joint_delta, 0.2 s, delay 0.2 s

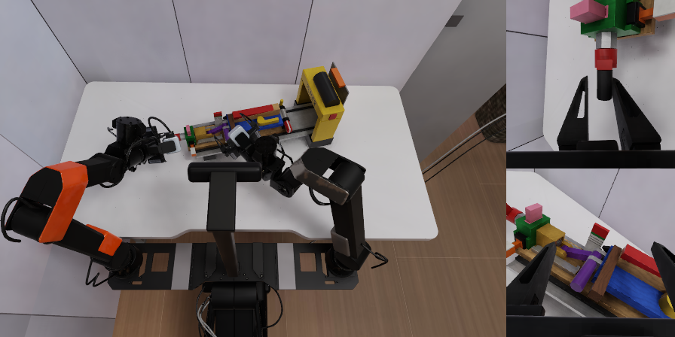R joints 50 113 -39 -72 -14 -20, 344 14 151, 80 59 -8, 58 -75 32, 97. L joints -19 85 -36 -14 -5 68, 330 205 107, 71 -33 -62, -69 -18 -70, 22. Camera -178 -37 896, 46 -2 -89, -1 -100 2

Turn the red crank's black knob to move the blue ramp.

R500500500500500500501 L500502499503501500487
